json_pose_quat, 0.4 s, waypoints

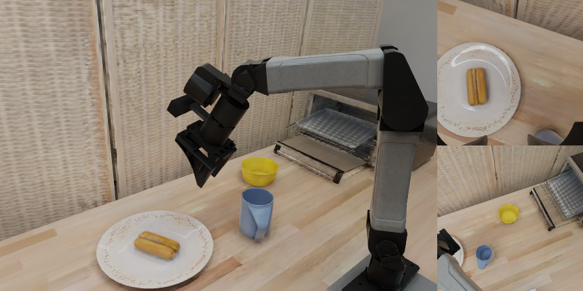R 331 201 178, 46 18 -87, 36 -93 0, 53. Camera -177 596 557, 70 -58 -42, -62 -78 4
{"arm": {"position": [0.331, 0.201, 0.178], "rotation": [0.048, -0.951, -0.176, -0.249], "gripper": 0.053}}

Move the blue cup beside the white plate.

{"arm": {"position": [0.311, 0.146, 0.173], "rotation": [0.039, -0.960, -0.172, -0.218], "gripper": 0.049}}
